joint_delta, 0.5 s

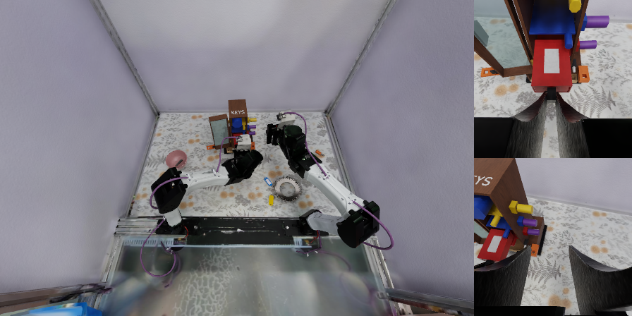R joints 29 69 58 -2 15 4, 367 -147 292, 95 24 -20, 25 -97 -1, 58. L joints -60 100 69 -3 -62 -30, 335 3 180, 96 10 -25, 10 -99 -3, 12. Camera -173 -1 957, 51 2 -86, 1 -100 -2

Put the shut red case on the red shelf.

R500500500500500500499 L530519512546527539488
